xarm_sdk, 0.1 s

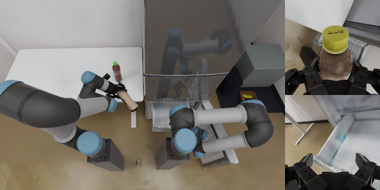R 274 -304 221, 55 66 -50, 48 -75 -45, 85. L 352 108 602, 6 -59 -80, 40 -72 56, 61. Camera -191 -20 1560, 49 -1 -87, -2 -100 0
right.set_servo_cartesian([274.4, -303.8, 221.4, -137.9, -47.4, -0.7])
right.set_gripper_position(849)
left.set_servo_cartesian([352.2, 108.0, 602.1, 144.9, 11.2, 21.1])
left.set_gripper_position(609)

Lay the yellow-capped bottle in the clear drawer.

right.set_servo_cartesian([273.8, -299.9, 233.2, -137.8, -47.3, -0.6])
left.set_servo_cartesian([350.3, 109.1, 601.9, 145.0, 12.1, 21.8])
left.set_gripper_position(210)
